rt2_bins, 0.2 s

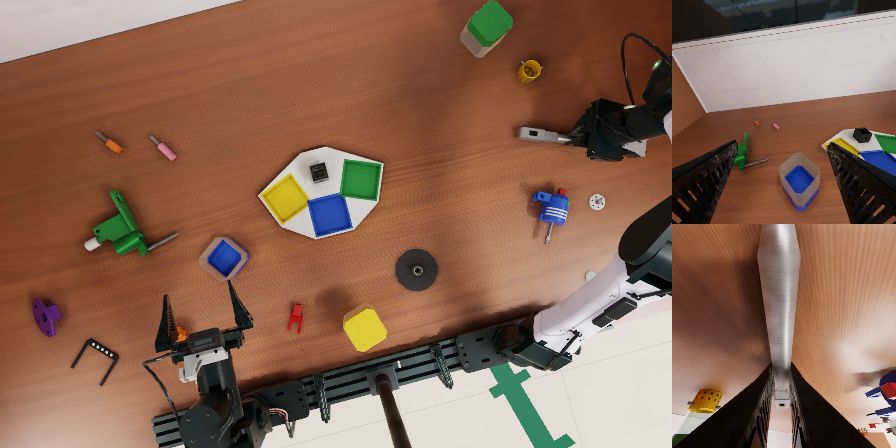R 340 -477 15, 11 26 -96, -92 38 0, 16. L 241 244 184, 100 -3 -6, -4 -99 -13, 94. Camera 263 22 888, 4 -1 -100, -26 -97 0

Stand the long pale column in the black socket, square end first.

0 128 131 149 122 124 132 254 128 128 128 128 128 128 0
